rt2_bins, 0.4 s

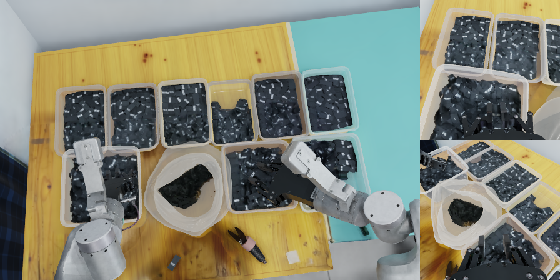R 416 -171 156, 51 66 -56, 77 -63 -4, 28. L 472 128 100, 66 3 -75, 10 -99 5, 12. Camera 241 -43 1020, 29 -4 -96, -15 -99 0

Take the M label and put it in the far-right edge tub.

0 123 130 136 138 120 137 152 121 99 154 93 133 113 255
